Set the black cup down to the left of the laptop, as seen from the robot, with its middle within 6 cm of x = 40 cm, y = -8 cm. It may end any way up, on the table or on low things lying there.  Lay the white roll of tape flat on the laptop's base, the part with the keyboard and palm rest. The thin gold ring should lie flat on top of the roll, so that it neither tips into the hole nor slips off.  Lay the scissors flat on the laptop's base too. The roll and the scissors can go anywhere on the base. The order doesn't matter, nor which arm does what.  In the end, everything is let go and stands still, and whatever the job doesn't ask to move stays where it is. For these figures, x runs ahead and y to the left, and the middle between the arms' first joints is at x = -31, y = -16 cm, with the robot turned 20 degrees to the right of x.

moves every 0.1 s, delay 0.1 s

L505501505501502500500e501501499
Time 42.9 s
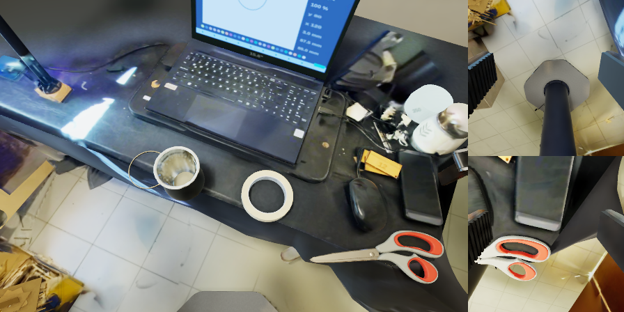C566 R597611287500600497600500500075e621577233 L391598285499600492577506563074e411574243

L521502520505508499500e502502498
L544505532509515497500e505504496
L568508537510520494500e507506494
L590508531510523491500e508506494
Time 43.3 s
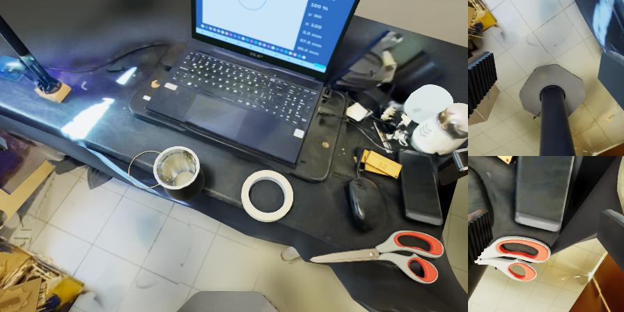C566 R597611287500600497600500500075e621577233 L403600294503600500586497552074e412575242

L604508517508524488500e510507492
L610507500505524487500e510506493
L602505485502521488500e509505493
L581503479500517490500e508504495
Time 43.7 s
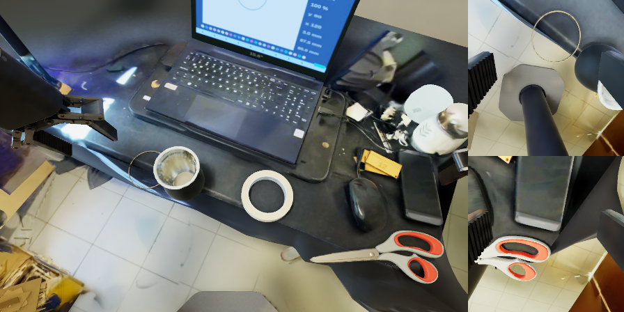C566 R597611287500600497600500500075e621577233 L447604300523597507595476520074e416578239

L549501482499510493500e505502497
L519500492500504498500e502501499
L505499498
L502499500
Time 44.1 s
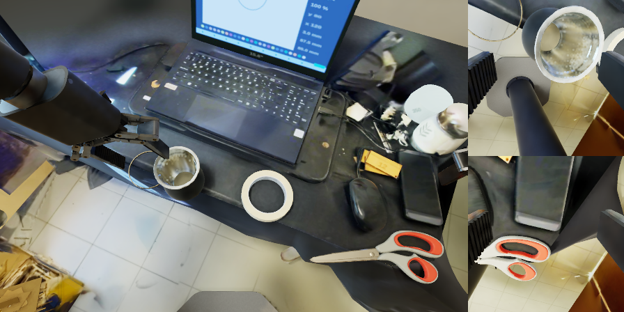C566 R597611287500600497600500500075e621577233 L464605294531595502595469509074e418579238

L502499500
L502499500
L502498500
L502498500
hold
L501505499500500500464
L501511499500500500464
L500514499500500500474e478506500
